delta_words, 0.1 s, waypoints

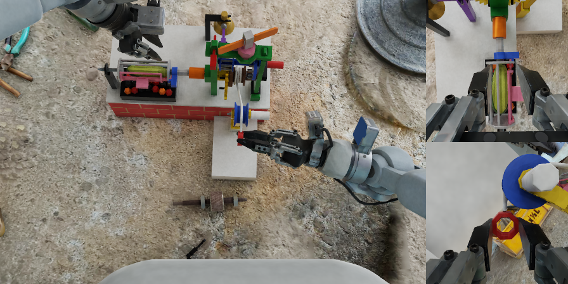R 57 885 246, -98 -13 18, 4 71 70, 27. L -109 878 422, 40 92 0, -4 2 -100, 27. Camera 1201, 0 97 26, 100 0 0

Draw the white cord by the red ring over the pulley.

R right 1 down 8 away 4 tipaway 2 close 27 L tipaway 0 open 1
